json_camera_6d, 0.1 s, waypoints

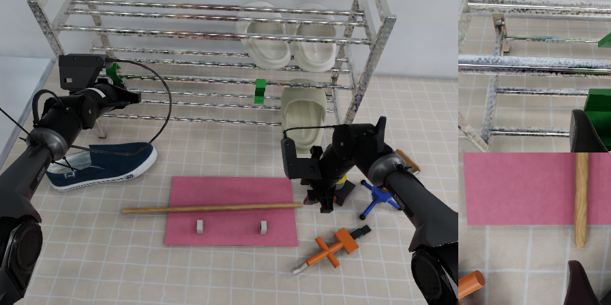R 176 87 784, -18 49 86, -4 -87 49, 40. L -253 -139 795, 6 -32 95, 100 4 -5, 22. Camera 764, 0 -58 -81
{"right": {"position": [0.176, 0.087, 0.784], "rotation": [-0.983, -0.058, -0.176, -0.036, -0.872, 0.488], "gripper": 0.040}, "left": {"position": [-0.253, -0.139, 0.795], "rotation": [0.025, -0.946, -0.322, 0.998, 0.043, -0.048], "gripper": 0.022}}

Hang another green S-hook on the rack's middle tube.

{"right": {"position": [0.175, 0.088, 0.784], "rotation": [-0.984, -0.054, -0.170, -0.037, -0.871, 0.491], "gripper": 0.040}, "left": {"position": [-0.253, -0.141, 0.819], "rotation": [0.043, -0.942, -0.334, 0.997, 0.061, -0.046], "gripper": 0.000}}
